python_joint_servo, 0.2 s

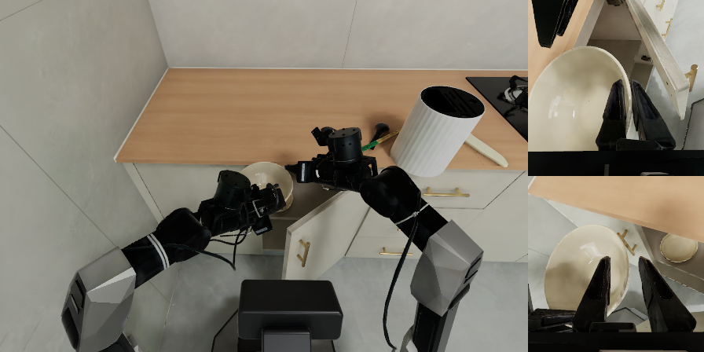R joints 32 111 -119 38 9 21, 391 -49 274, 62 62 -48, 46 -78 -42, 31. L joints -45 102 -90 17 -6 34, 304 -8 234, 53 -70 -48, -83 -32 -45, 10. Camera -64 20 753, 66 1 -75, 0 -100 -1
right.servo_j([0.557, 1.941, -2.077, 0.656, 0.161, 0.375])
right.gripper.move(0.031)
left.servo_j([-0.784, 1.773, -1.565, 0.301, -0.113, 0.591])
left.gripper.move(0.010)

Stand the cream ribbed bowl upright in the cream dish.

right.servo_j([0.539, 1.860, -2.044, 0.725, 0.158, 0.314])
right.gripper.move(0.026)
left.servo_j([-0.735, 1.768, -1.369, 0.136, -0.152, 0.587])
left.gripper.move(0.000)
